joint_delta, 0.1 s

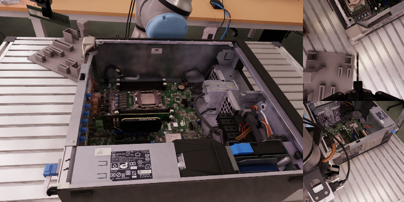R joints 9 -113 124 -101 -89 37, 186 -297 226, 0 0 -100, 88 -47 0, 3. Camera 766 -97 483, -69 12 -71, 9 99 8

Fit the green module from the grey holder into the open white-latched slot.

R506497495507499506497
